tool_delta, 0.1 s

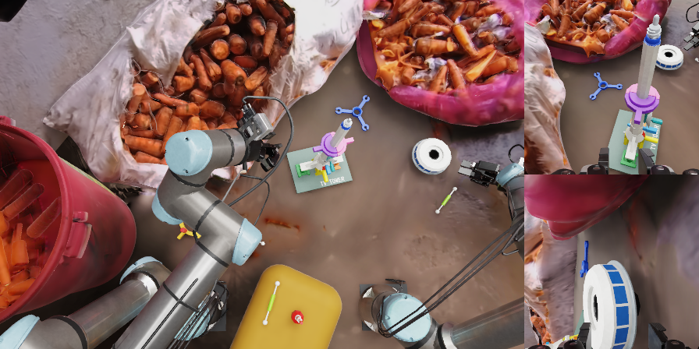R 678 1198 318, -83 35 44, 31 94 -16, 53. L 28 847 289, 52 79 33, 50 4 -87, 29. Camera 1265, 0 97 24, 100 0 0

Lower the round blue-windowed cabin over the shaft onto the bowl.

R499499518500500500501 L500500500500500500499
